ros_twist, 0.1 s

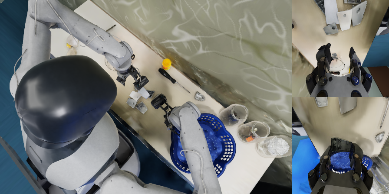R 354 -165 112, 5 20 -98, 100 -4 5, 57. L 330 129 95, 0 -11 -99, -100 -2 0, 53. Camera 125 -229 1137, 19 21 -96, 73 -68 0

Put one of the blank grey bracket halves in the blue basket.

right_twist: {linear: {x: 0.013, y: -0.148, z: 0.000}, angular: {x: -0.01, y: 0.06, z: 0.08}}
right_gripper: {position: 0.015}
left_twist: {linear: {x: -0.031, y: -0.139, z: -0.009}, angular: {x: 0.11, y: -0.04, z: 0.02}}
left_gripper: {position: 0.054}
